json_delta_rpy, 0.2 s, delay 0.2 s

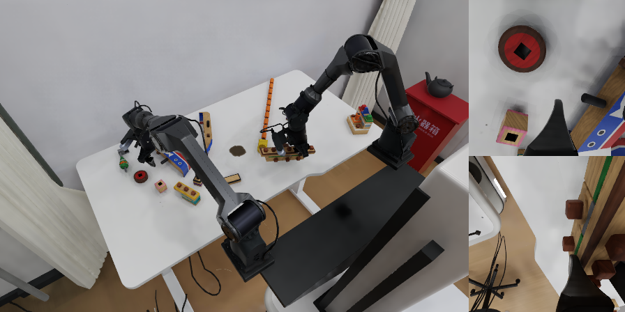R 203 -110 98, -1 -30 -96, 93 -36 11, 31. L 500 341 74, -1 -12 -99, 58 -81 9, 63. Camera -257 508 932, 53 -37 -77, -57 -82 0

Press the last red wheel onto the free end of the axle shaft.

{"right": {"position": {"x": -5.8, "y": 13.8, "z": -3.5}, "rotation": {"roll": 1.5, "pitch": 2.0, "yaw": -5.3}, "grip": 0.00}, "left": {"position": {"x": -0.2, "y": 22.4, "z": -2.8}, "rotation": {"roll": 1.8, "pitch": -0.2, "yaw": 0.7}, "grip": 0.50}}
